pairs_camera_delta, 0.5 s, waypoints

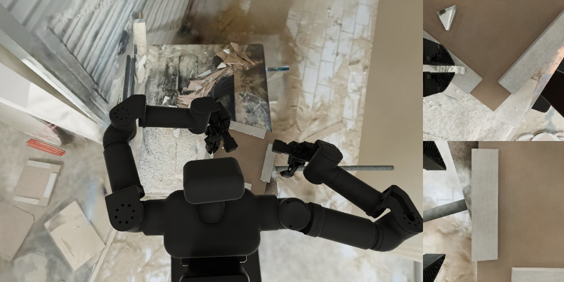R 329 91 1150, -16 25 96, 28 -92 28, 108. L 0 43 1145, -13 59 79, -87 31 -38, 11. Camera 1164, -1 -30 -95

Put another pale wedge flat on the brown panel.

R: position x=+0 y=+0 z=+0 rotation rx=+0.0 ry=+0.0 rz=+0.1 | L: position x=+20 y=+20 z=-7 rotation rx=-4.9 ry=-11.8 rz=-13.5 grip=-11
